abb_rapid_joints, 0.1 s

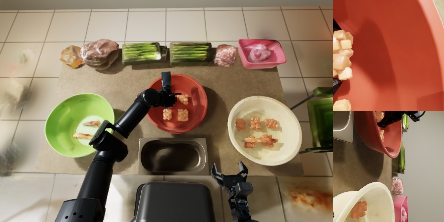R joints 72 -8 -6 -151 -8 5 3, 253 -230 122, 95 12 -28, 12 -99 -2, 107. L joints -55 8 -48 -54 102 50 68, 578 47 16, 35 2 -94, 9 -100 1, 61. Camera 147 7 947, 37 4 -93, 6 -100 -2
T_ROB_R: MoveAbsJ [71.6,-7.8,-5.9,-151.3,-8.2,4.5,2.7], vmax, fine, tool0;
T_ROB_R: g_MoveTo 106.6;
T_ROB_L: MoveAbsJ [-54.6,7.6,-47.6,-54.5,101.6,49.9,68.3], vmax, fine, tool0;
T_ROB_L: g_MoveTo 61.1;

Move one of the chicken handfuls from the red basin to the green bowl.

T_ROB_L: MoveAbsJ [-55.5,8.2,-50.2,-54.6,102.6,49.0,68.1], vmax, fine, tool0;
T_ROB_L: g_MoveTo 48.5;
